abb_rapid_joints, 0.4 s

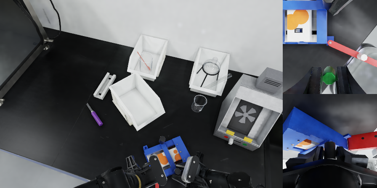R joints 7 108 -59 61 53 -117, 331 -99 66, 8 71 -70, -99 10 0, 22. L joints -49 96 -74 -3 52 3, 253 -2 135, 23 -29 -93, -78 -62 0, 13. Camera 171 -8 790, 51 16 -84, 30 -95 1
T_ROB_R: MoveAbsJ [6.8,108.3,-59.1,61.2,53.1,-116.7], vmax, fine, tool0;
T_ROB_R: g_MoveTo 22.0;
T_ROB_L: MoveAbsJ [-48.9,96.3,-73.6,-2.9,51.8,3.3], vmax, fine, tool0;
T_ROB_L: g_MoveTo 12.9;

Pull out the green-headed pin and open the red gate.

T_ROB_R: g_MoveTo 0.0;
T_ROB_L: MoveAbsJ [-38.9,105.6,-85.3,-6.5,56.3,14.6], vmax, fine, tool0;
T_ROB_L: g_MoveTo 0.0;
